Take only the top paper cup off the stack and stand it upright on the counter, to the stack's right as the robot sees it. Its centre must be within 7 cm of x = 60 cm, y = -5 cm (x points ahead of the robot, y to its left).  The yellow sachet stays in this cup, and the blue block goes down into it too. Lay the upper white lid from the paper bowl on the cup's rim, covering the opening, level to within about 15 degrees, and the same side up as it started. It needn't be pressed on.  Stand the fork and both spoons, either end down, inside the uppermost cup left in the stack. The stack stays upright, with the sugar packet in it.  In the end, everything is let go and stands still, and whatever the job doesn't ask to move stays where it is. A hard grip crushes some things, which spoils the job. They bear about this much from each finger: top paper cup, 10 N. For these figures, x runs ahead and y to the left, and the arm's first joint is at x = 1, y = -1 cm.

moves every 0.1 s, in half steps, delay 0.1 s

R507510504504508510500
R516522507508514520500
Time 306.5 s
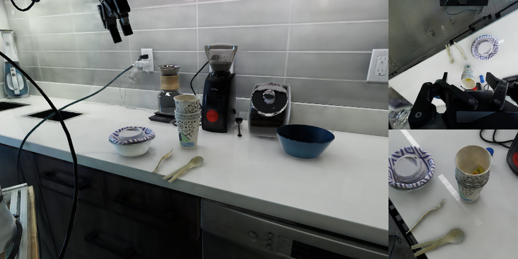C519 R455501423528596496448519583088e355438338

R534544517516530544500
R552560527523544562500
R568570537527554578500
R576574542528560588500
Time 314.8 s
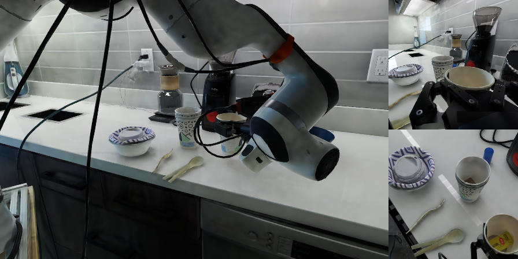C519 R523557434458502591591500542082e462478360

R500502494
hold
hold
R500496503
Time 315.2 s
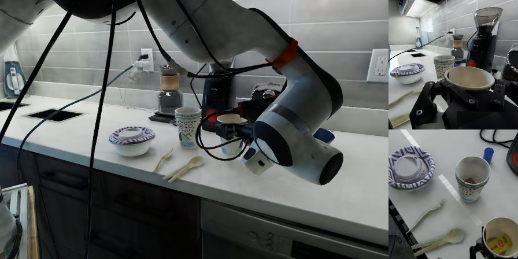C519 R523557433457501590590500543082e463479359

R500496503
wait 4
R499516499
R497532500
R499542499
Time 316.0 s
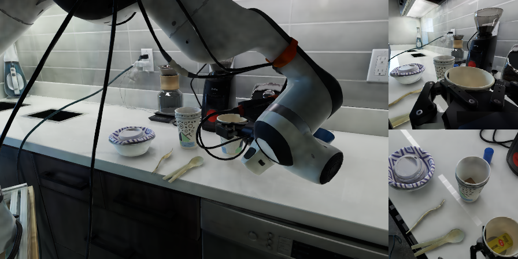C519 R523557433456501590590500544082e463480359

R500548500
R504548501
R507544501
R510532501500502494507
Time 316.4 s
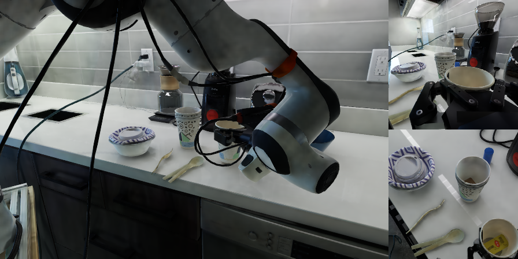C519 R522562433456500590590502544082e464482359

R510522501500502494507
R510516501500502494505
R510512501
R507512501
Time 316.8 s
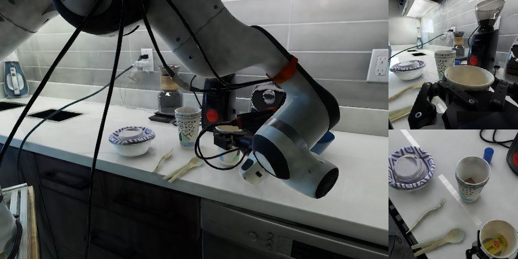C519 R522564433456500590590501544089e465484359

R507512501
R504510501
R503508503
R501504501
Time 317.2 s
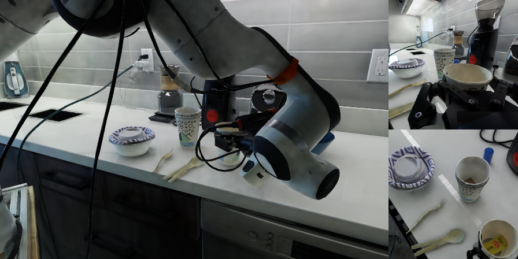C519 R523566433457500590590500543089e465485359

hold
hold
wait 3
R508498480
R517498460
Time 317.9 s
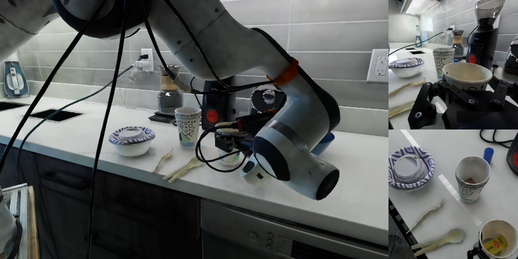C519 R523566433457501590590500543089e465485358

R538496417499496496500
R554494381500492492500
R548474381497476472500
R537458398496462456500
